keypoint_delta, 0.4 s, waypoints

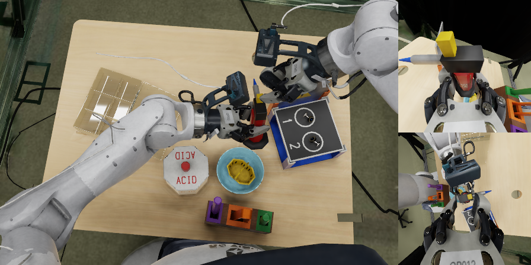R 136 756 315, -64 77 -8, 21 27 94, 35. L 149 865 288, 97 22 7, 13 -27 -95, 34. Camera 1030, 0 96 29, 100 0 0

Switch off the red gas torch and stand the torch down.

R493499513506503492508506500 L500500500496509533504491467
